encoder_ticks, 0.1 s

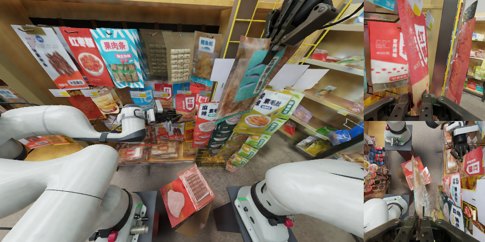R joints 4 -45 9 -110 17 67 -76, 214 -152 1162, -1 17 -99, 100 4 0, 4. L joints -97 -80 95 -156 -52 175 136, 434 28 793, 25 -96 -11, -96 -26 12, 15. Camera -61 72 1217, 72 -6 -70, -5 -100 3
2090,1530,2147,792,2238,2811,1187,4,948,1138,3124,274,1454,4036,3594,15

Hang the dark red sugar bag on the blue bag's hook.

2090,1530,2147,792,2238,2811,1187,0,930,1159,3127,304,1456,4015,3574,0
